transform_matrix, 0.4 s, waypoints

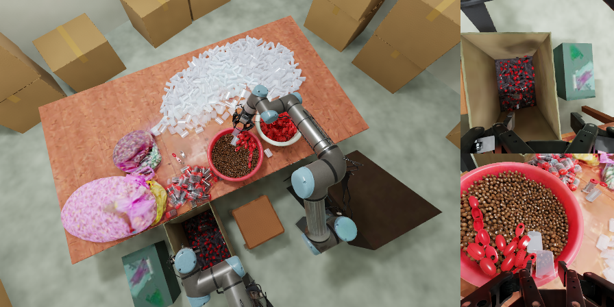R 781 -286 146, 2 43 -90, 94 31 17, 46. L 438 370 217, 8 19 -98, 37 91 21, 88. Camera 419 96 1349, 22 -19 -96, -66 -75 0
right matrix: -0.348 0.937 0.020 0.781 0.851 0.307 0.425 -0.286 0.393 0.165 -0.905 0.146; gripper: 0.046
left matrix: -0.926 0.369 0.079 0.438 0.378 0.906 0.192 0.370 -0.001 0.208 -0.978 0.217; gripper: 0.088

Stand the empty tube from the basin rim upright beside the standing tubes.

right matrix: -0.349 0.937 0.021 0.787 0.851 0.307 0.427 -0.288 0.394 0.167 -0.904 0.122
left matrix: -0.926 0.369 0.079 0.438 0.378 0.906 0.192 0.370 0.000 0.208 -0.978 0.216
